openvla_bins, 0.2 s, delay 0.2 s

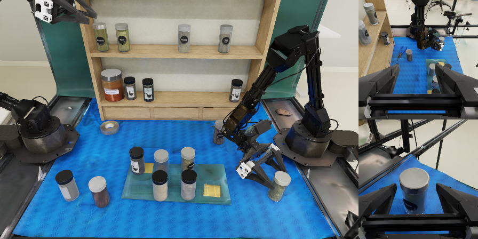R 286 175 670, 58 67 -47, -79 33 -51, 62. L -226 -258 579, 93 30 21, 0 58 -81, 53. Camera 603, 2 -81 -59

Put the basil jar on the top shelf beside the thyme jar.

128 128 128 128 128 128 253 128 128 128 128 128 128 221
